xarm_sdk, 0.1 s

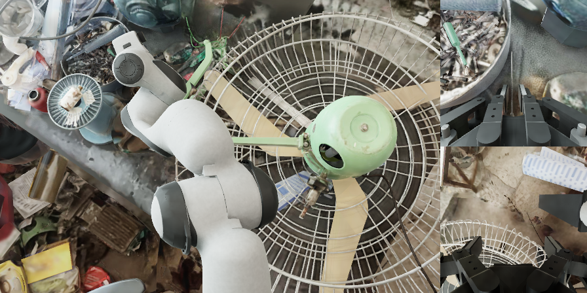R 336 -304 318, 1 -1 -100, -100 -1 -1, 85. L 747 646 23, 41 20 -89, 45 -89 0, 16. Camera 260 234 1140, 21 16 -96, 5 -99 -15
right.set_servo_cartesian([335.9, -304.0, 317.9, -179.2, -0.7, -89.4])
right.set_gripper_position(849)
left.set_servo_cartesian([747.4, 646.4, 22.7, -180.0, -27.1, 26.6])
left.set_gripper_position(156)

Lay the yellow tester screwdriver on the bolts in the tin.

right.set_servo_cartesian([335.8, -303.9, 317.8, -179.2, -0.7, -89.4])
left.set_servo_cartesian([744.5, 646.4, 23.6, -179.8, -26.7, 26.5])
left.set_gripper_position(157)
